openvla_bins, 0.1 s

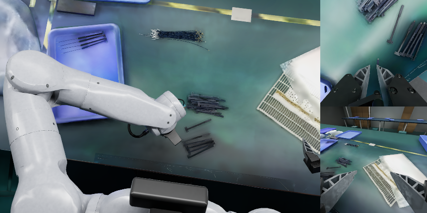R 436 85 900, -18 -68 71, 97 -22 4, 81. L 7 75 1053, 1 20 98, 62 77 -16, 16. Camera 1081, 0 -21 -98

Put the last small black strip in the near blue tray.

128 128 128 128 128 128 249 130 130 129 128 128 128 51
